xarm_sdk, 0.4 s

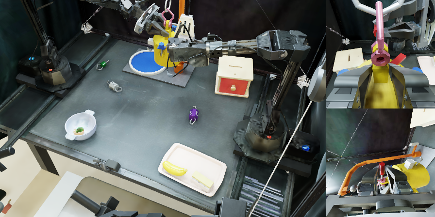R 125 -107 362, 97 11 -21, -21 1 -98, 16. L 126 -28 325, -3 -95 -32, -100 3 -1, 24. Camera -772 -386 948, 62 26 -74, 39 -92 0
right.set_servo_cartesian([124.7, -106.6, 362.3, -102.0, 2.0, -84.1])
right.set_gripper_position(214)
left.set_servo_cartesian([125.7, -28.0, 325.1, -177.5, -71.4, -94.2])
left.set_gripper_position(323)

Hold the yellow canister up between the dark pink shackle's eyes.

right.set_servo_cartesian([123.6, -96.9, 362.3, -102.1, 2.4, -84.2])
right.set_gripper_position(179)
left.set_servo_cartesian([125.6, -28.0, 325.1, -177.5, -71.4, -94.3])
left.set_gripper_position(0)
